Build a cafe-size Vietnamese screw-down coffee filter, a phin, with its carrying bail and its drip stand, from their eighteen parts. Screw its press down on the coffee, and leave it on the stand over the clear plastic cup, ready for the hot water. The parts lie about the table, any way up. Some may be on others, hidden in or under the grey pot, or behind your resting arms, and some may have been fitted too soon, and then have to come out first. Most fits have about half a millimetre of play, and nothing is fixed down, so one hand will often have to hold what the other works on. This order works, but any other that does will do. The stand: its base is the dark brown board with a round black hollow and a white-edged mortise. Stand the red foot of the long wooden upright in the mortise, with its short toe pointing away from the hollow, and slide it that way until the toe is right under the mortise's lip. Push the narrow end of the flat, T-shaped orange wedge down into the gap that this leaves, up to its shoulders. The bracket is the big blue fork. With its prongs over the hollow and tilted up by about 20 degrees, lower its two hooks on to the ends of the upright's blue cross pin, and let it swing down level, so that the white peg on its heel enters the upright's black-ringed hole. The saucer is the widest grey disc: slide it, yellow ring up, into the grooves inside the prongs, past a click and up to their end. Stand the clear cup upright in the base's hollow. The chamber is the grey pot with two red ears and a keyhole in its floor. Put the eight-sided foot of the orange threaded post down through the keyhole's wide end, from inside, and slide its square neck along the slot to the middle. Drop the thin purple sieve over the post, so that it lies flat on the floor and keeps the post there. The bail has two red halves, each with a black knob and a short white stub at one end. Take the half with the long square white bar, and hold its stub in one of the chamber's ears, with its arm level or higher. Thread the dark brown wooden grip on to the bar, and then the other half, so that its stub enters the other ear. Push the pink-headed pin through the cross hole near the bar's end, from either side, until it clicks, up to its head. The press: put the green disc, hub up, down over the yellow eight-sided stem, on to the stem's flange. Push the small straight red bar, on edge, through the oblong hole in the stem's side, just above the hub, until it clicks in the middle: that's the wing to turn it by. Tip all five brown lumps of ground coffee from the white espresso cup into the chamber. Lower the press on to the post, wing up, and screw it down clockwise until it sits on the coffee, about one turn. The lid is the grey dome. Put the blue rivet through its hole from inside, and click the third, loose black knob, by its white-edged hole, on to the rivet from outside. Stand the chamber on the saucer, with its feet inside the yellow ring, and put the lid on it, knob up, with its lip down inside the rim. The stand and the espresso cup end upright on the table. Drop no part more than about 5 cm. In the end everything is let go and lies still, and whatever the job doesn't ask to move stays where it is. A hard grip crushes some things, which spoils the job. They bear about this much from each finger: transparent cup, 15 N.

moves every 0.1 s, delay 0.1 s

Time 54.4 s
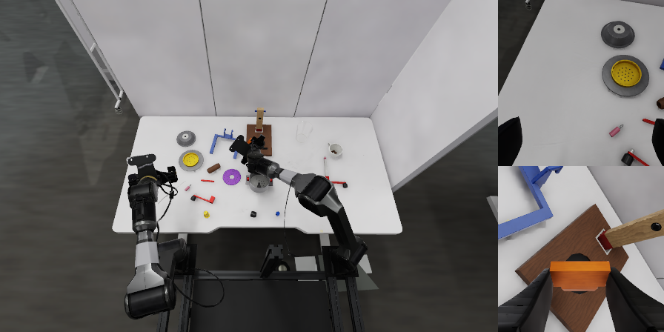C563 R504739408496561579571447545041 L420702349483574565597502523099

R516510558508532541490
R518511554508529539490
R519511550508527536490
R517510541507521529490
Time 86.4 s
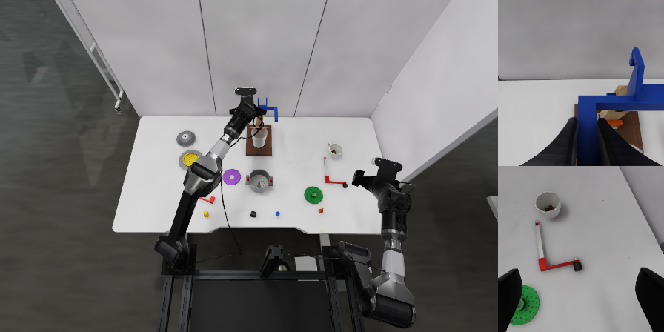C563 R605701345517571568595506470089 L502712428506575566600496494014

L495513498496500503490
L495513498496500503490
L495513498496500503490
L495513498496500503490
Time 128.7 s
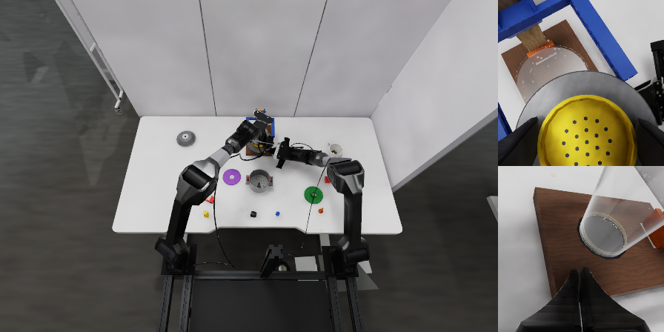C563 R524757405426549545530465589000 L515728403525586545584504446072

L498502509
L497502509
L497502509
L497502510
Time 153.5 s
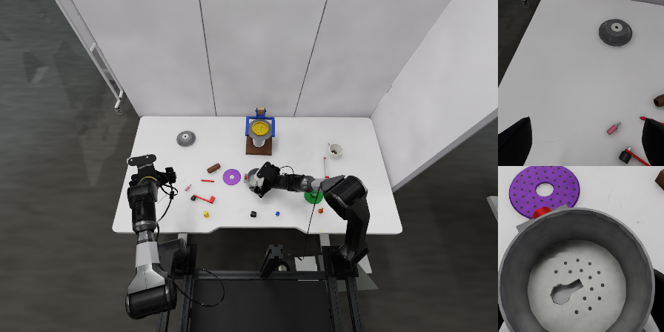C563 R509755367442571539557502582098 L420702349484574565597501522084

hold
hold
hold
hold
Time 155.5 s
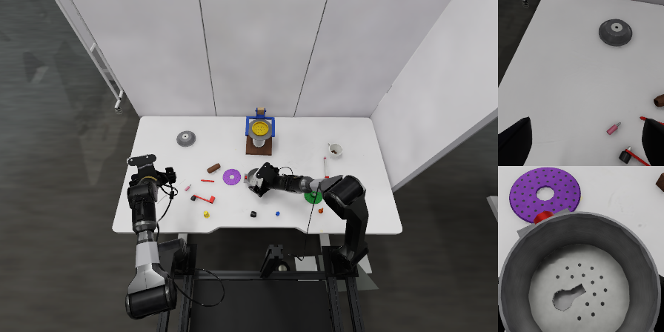C563 R508755367441570541558502581091 L420702349484574565597501522084

R500500501500500500460
R500500501500500500460
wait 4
R500492500
R500484500
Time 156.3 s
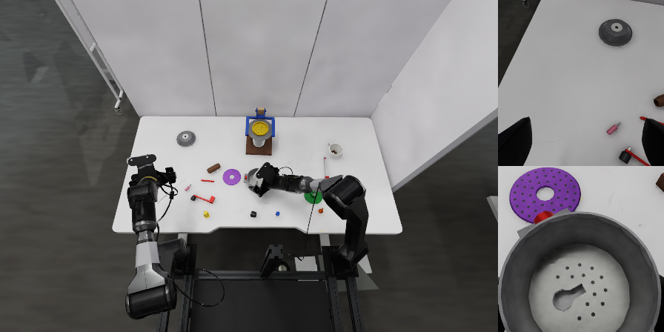C563 R508755367441570540558502581091 L420702349484574565597501522084

R503477501
R504470504502501500490
R526470499503506501490
R548475493503510501490
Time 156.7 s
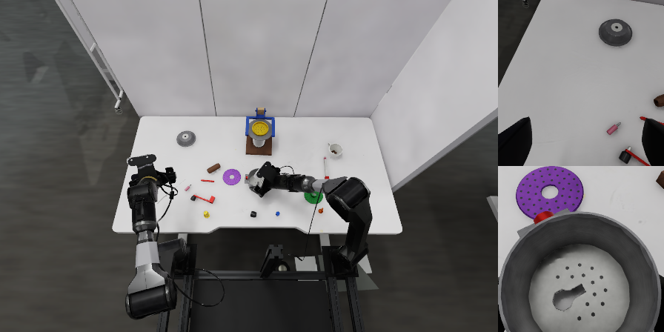C563 R510750365442572539559503581091 L420702349484574565597501522084

R560490489503513500490
R559502488502514500490
R541508492502510501490
R526509497503507502490
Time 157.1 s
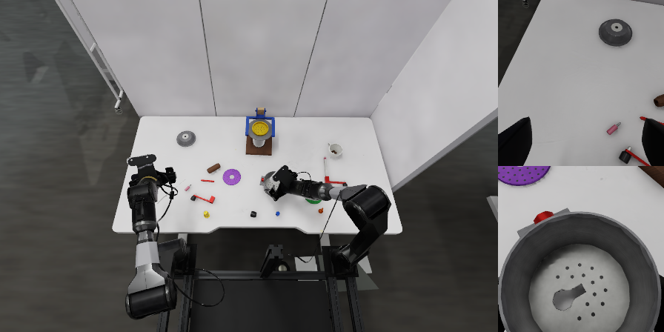C563 R529752359451574546570502571091 L420702349484574565597501522084

R511508502504503503490
R502509505505501502490
R499506505504501502490
R499501505503501502490
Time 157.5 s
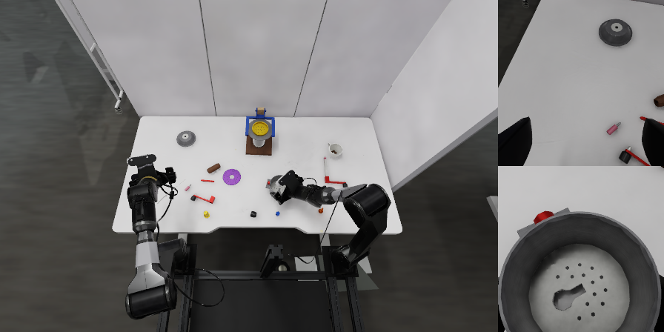C563 R532755359450571549571501570091 L420702349484574565597501522084

R501500502
hold
R501500501501500500514
R501500501500500500509
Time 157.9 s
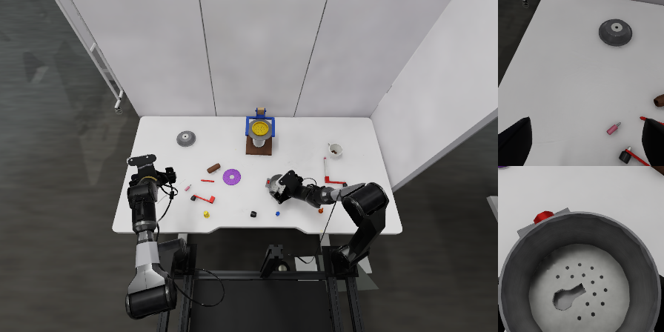C563 R532755359450571550572501570091 L420702349484574565597501522084

R501500501500500500508
hold
hold
hold
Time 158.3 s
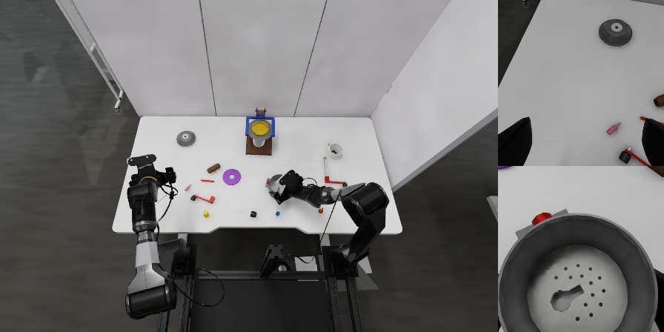C563 R532755360450571550572502569098 L420702349484574565597501522084

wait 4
R506491494
R513482488
R517477484
R519477482
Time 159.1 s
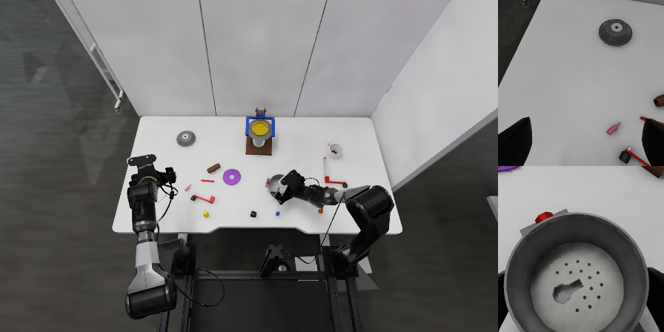C563 R534751357449570550572502570098 L420702349484574565597501522084

R526477484501503497500
R534476486502506495500
R553476498503516490500
R568477508504524486500
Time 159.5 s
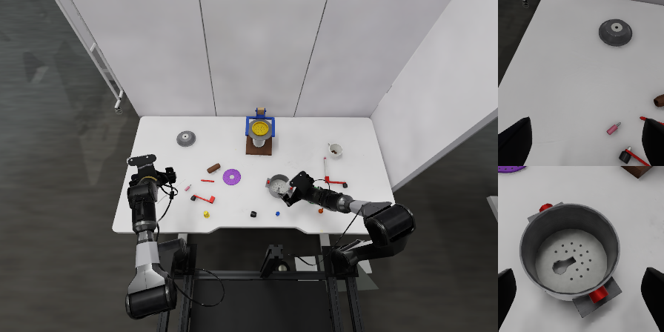C563 R544742353455571554575498566098 L420702349484574565597501522084

R579481509499531482500
R584485504494535481500
R574492483481534485500
R563497465472533490500
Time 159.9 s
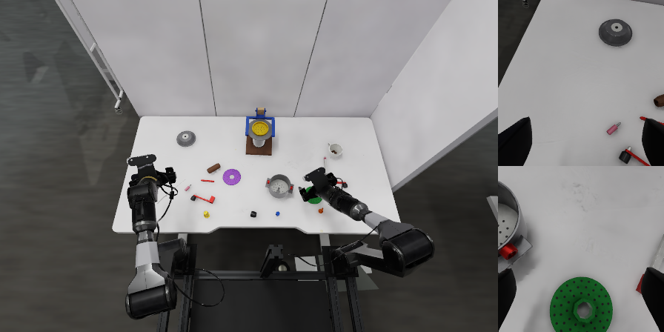C563 R570737355492579561592482536098 L420702349484574565597501522084

R534505446461523498500
R511511436455516504500
R495519446458508505500
R488527459462504505500
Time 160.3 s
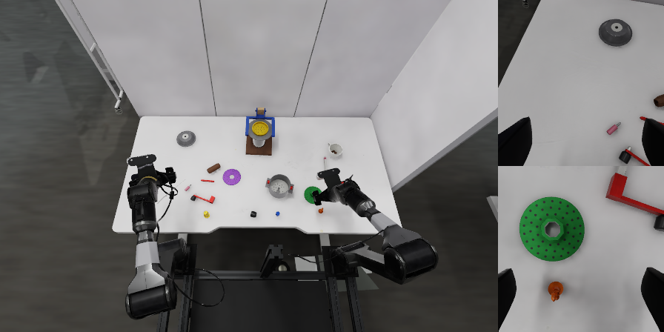C563 R578740338502598522598493519098 L420702349484574565597501522084

R491529477475501503500
R494525488486500502500
R496514495494500501500
R497507498
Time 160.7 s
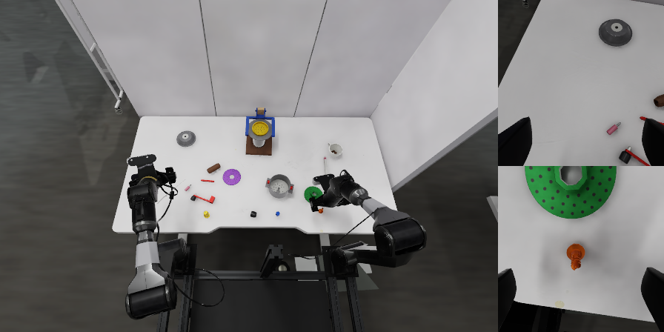C563 R576748333501600501598499519098 L420702349484574565597501522084

R498503497
R498502497
R498502497
R498502497
R498502497
R499501498
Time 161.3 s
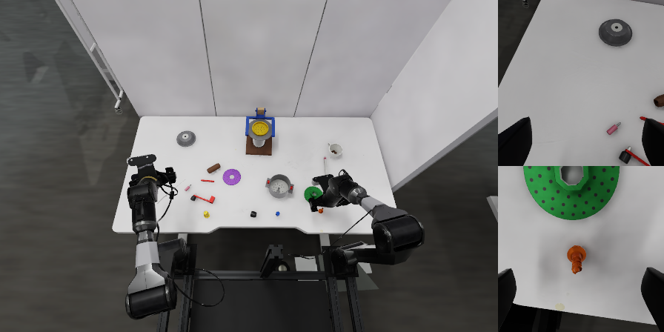C563 R576749333501600500598499519098 L420702349484574565597501522084

hold
hold
hold
R500503500500500500460
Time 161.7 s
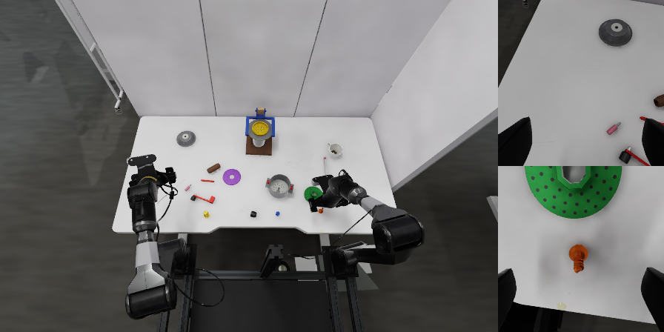C563 R576749333500600500598500519098 L420702349484574565597501522084

R500506500500500500460
R500508500500500500460
R499508501500500500462
R499509501501500500474
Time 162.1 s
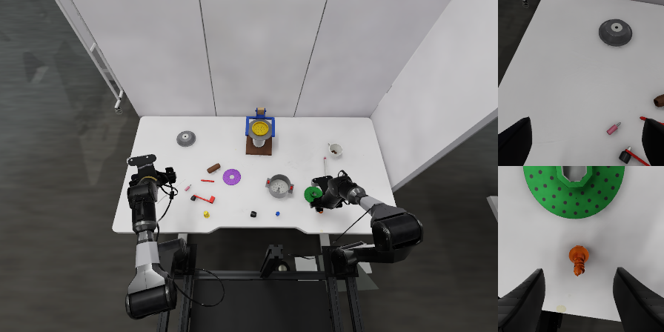C563 R576751332500600499598500519037 L420702349484574565597501522084

R500509501501500500490
R500509501
R500508501
R500508501
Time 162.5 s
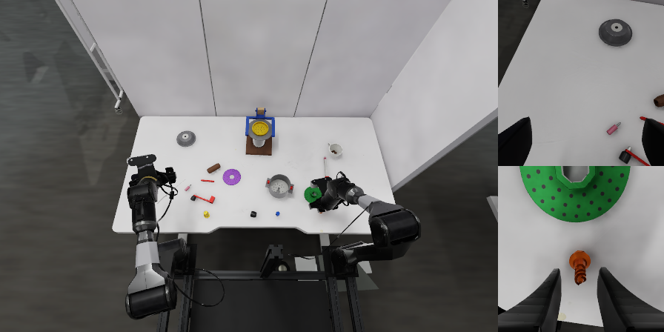C563 R575754332500600499598500519027 L420702349484574565597501522084

R501508501
R501508501
R501507501
R500506501
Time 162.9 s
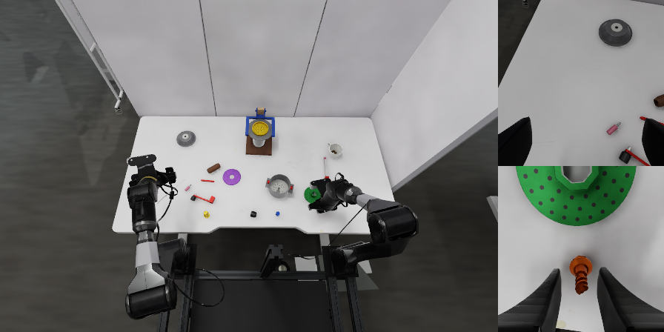C563 R575757332500600499598500519027 L420702349484574565597501522084

R500505501
R501503501
R501502501
hold
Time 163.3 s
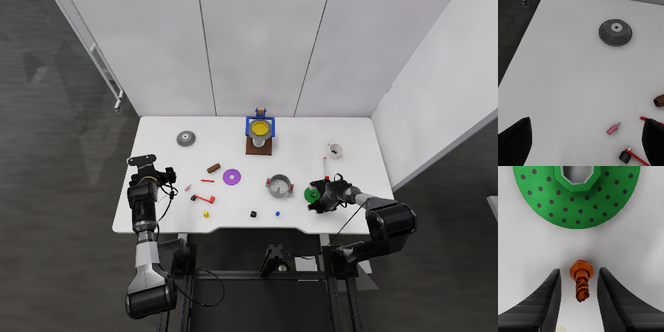C563 R575758332500600500598500519027 L420702349484574565597501522084

hold
R501500500500500500472
R501500500500500500472
R501500500500500500486
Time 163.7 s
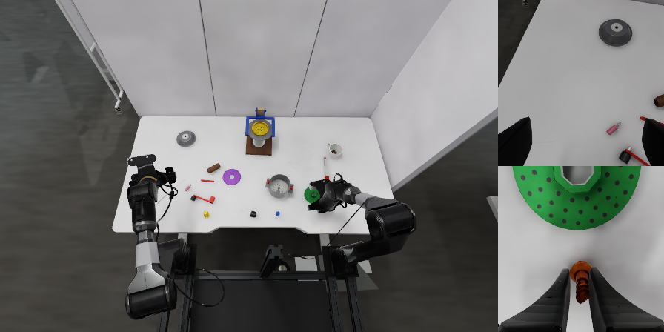C563 R575758333500600500598500519009 L420702349484574565597501522084

R501500500500500500491
R501500500500500500491
R501500500500500500491
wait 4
R499486500
R499472501
R484458514501486500491
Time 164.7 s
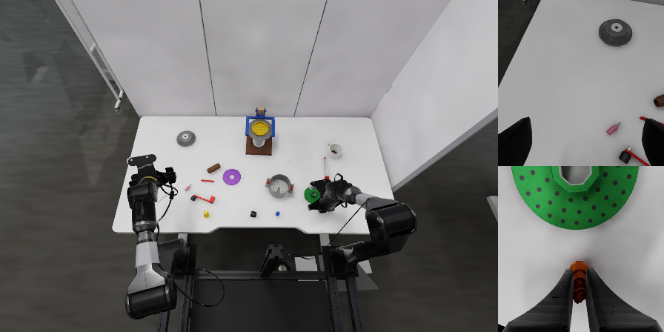C563 R576756332500600499598500519009 L420702349484574565597501522084

R469450528501473501491
R450451538502459501491
R438456540501452501491
R428467533500448500491
